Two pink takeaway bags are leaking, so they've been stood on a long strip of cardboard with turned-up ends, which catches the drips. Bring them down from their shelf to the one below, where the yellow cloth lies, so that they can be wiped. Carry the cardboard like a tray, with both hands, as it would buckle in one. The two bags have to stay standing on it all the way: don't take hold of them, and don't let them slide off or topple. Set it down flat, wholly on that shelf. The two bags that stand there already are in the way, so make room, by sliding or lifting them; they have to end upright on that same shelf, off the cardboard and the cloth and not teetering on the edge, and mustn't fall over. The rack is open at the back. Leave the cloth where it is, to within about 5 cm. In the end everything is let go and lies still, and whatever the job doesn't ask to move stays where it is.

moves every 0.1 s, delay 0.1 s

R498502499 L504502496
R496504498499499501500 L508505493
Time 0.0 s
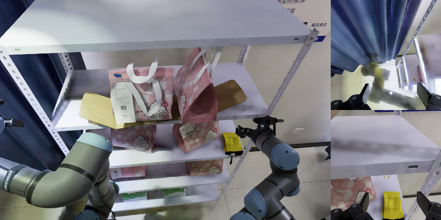C547 R596690401500555584600500500088 L321692404501587549600499500088

R494506497499498501500 L512507489
R493508496498497502500 L515508486501500500500
R492508496498497502500 L516508485
R492508496498497502500 L517508485
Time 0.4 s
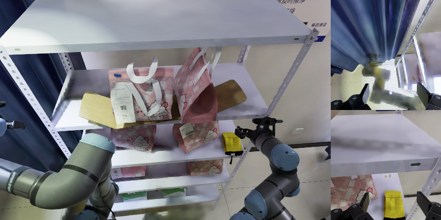C547 R595691400498556583600501502088 L324694401501587549600499500088

R492508497498497502500 L517508485501500499500
R492509497498498501500 L517509485
R492510498498498501500 L517509485501500499500
R493510499 L517509485
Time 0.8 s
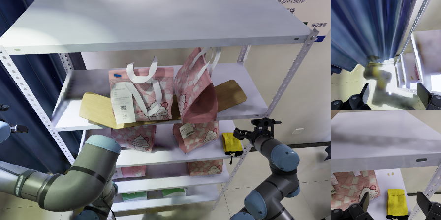C547 R593693400496557582600502504088 L328696398501587549600499500088

R493510499498498501500 L517509485502500500500
R493510499498498501500 L517509485
R492510500498497501500 L517509485
R493510500 L518509485
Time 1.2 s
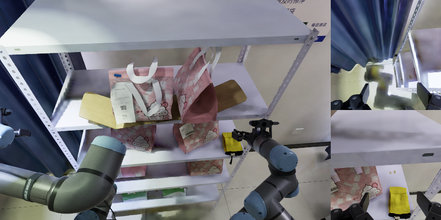C547 R591695399494558581600503505088 L332698394501586550600498500088

R493511501 L518510485
R493511501499498500500 L518510485
R493511501 L518510485
R493511501498498500500 L517510485501500500500
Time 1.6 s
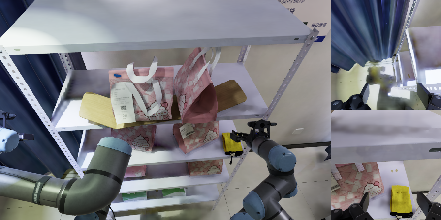C547 R590698400492559581600504507088 L336701391501586551600499500088

R493511502 L517510485
R493511502 L517510486
R493511502498498500500 L518510486
R493511502 L518510486
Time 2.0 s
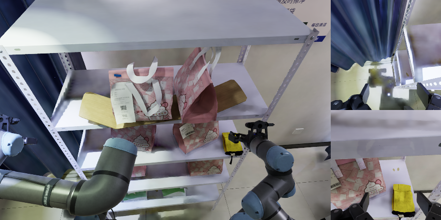C547 R588700400491559580600504508088 L340703387501586551600499500088

R493511502 L518510486501500500500
R493511502499498500500 L518510486
R493511502 L518510486
R493511502499498500500 L518510487501499501500
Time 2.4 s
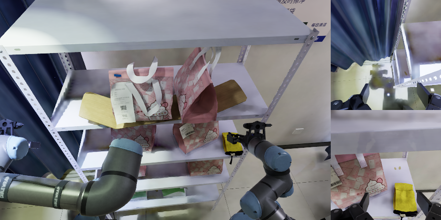C547 R587703400490560579599504509088 L344705384501586552600499500088

R493511502 L518510487
R493511502499498499500 L518510487
R493511502499498499500 L519510487
R493511503 L518511488
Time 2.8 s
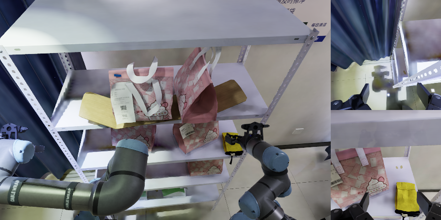C547 R585705401489561579599504511088 L349708380500585552600499500088

R493511503498498499500 L519511489500499501500
R493511503 L519511489
R493511502498498500500 L520511490499499501500
R494511502 L520511490499499501500
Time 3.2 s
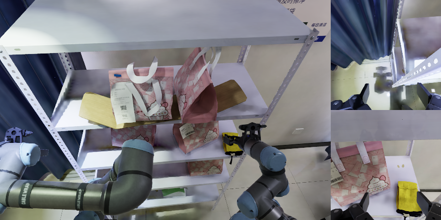C547 R583708401488562578599504512088 L354711378500585552600500501088

R494511502499498500500 L520511490499499502500
R494511502 L520511490
R494511502499498500500 L520511491499498502500
R494511502 L520511491
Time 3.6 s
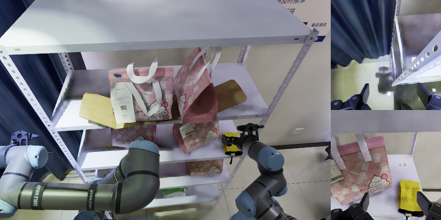C547 R582710402487562577599504513088 L358713376498586552600501502088

R493511502499498499500 L521512492498498502500
R493511502 L521512493
R493511502499498499500 L521512493
R493511502 L521511493498499502500
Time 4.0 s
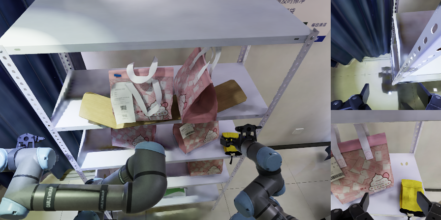C547 R580713402486563576599504515088 L363716373496586551600503503088

R494511502 L521511494
R494511502499498500500 L521511495498499502500
R494511502 L521512496498498502500
R493511502499498500500 L521512496497498502500
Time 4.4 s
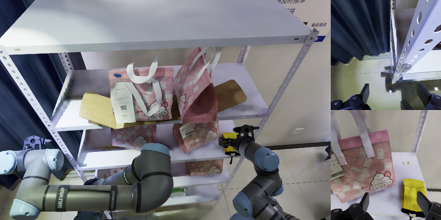C547 R579715403485563576599504516088 L368718372495587550600504504088

R494511502 L522512497497498502500
R494511502499498499500 L521512497497498501500
R494511502 L522512498497499501500
R493511502498498499500 L522512498
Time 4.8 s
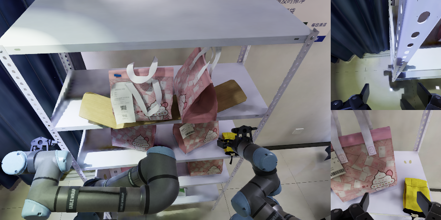C547 R578717403484564575598504517088 L373721371492588547600506506088

R493511502 L522512499498499501500
R493511502 L523512500498499502500
R493511502499498500500 L523512500
R493511502 L522512500498500502500
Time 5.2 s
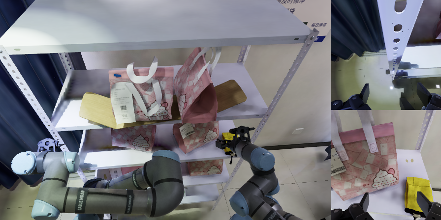C547 R576720404484565574598503519088 L378724371491588546600507506088

R493511501499498500500 L522512501
R493511501 L522512502498500501500
R493511501 L522512503
R493511501499498499500 L522512503498500501500
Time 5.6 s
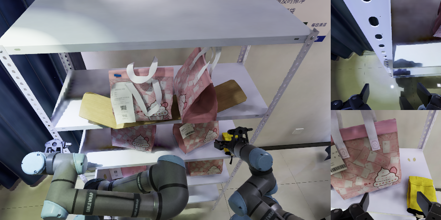C547 R574722404483565574598503520088 L384727371490589544599508506088

R494511502 L521511504
R494511502 L521511504
R494511502499498499500 L521511505498501500500
R493511502 L521511506
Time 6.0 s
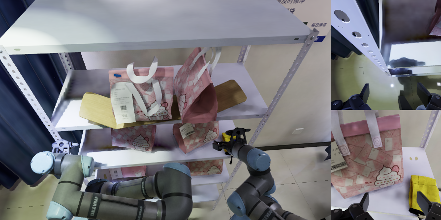C547 R573724404482566573598503521088 L388730372490590543599509506088

R493511501 L521511507
R493511501498498499500 L521511507
R493511501 L521511508500501500500
R494511501 L520511508500502499500
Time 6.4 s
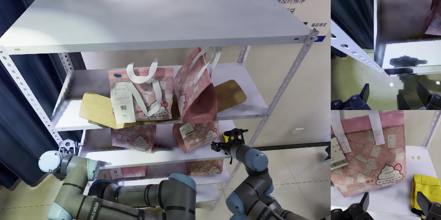C547 R572727405482566572597503522088 L393732374490590542600508505088

R493511501 L520510509
R493511501499498500500 L520510510501502499500
R493511501 L520510510
R494511502 L520510511501502499500
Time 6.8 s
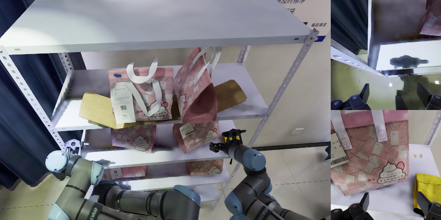C547 R570729405481567572597503523088 L398735376492590543600508504088

R494511501499498499500 L520510511501502499500
R494511501 L520510511501503499500
R493511501 L520510512502503499500
R493511501499498499500 L520509512502502499500
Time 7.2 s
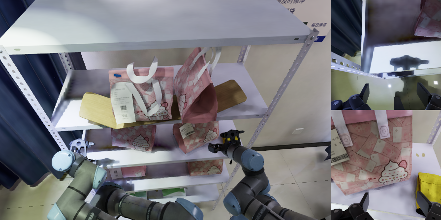C547 R568732405480568571597503525088 L404737379493590544600507502088

R493511501 L520509512502502499500
R494511502499498499500 L520509512502502499500
R493511501 L520509513502502499500
R493511501498498500500 L519509513502502499500
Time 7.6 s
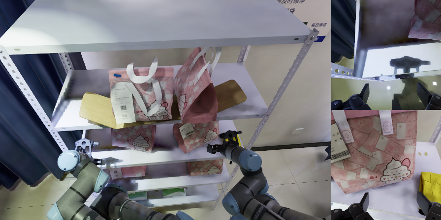C547 R567734406480568570597502526088 L408739381495589545600506500088

R493511501 L519509513502502499500
R493511501 L520509512502502499500
R494511501499498499500 L520509512502502499500
R494511501 L520509512502502499500
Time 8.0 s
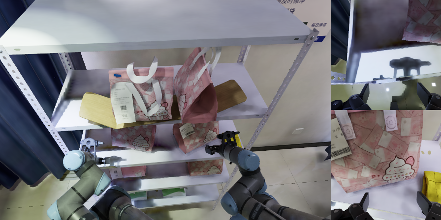C547 R565737406479569569596503527088 L413741384496588547600505499088

R493511501 L520509512503502499500
R493511501499498499500 L520508512503502499500
R493511501 L520508512503502499500
R494511501 L520508512503502499500
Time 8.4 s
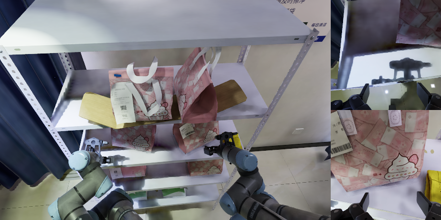C547 R564739406478570568596502528088 L417743387498587549600504497088

R494511500499498499500 L521508512503502499500
R493511500 L521508512503502499500
R493511500 L521508512503502499500
R493511500498498499500 L521508512503502499500
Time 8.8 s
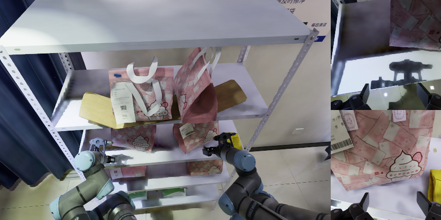C547 R562742406478570568596502529088 L422745390499586551600503495088

R493511501 L521508511503502499500
R494511501 L521508511503502499500
R493511501 L521509511503502499500
R493511500499499499500 L521509510504502500500
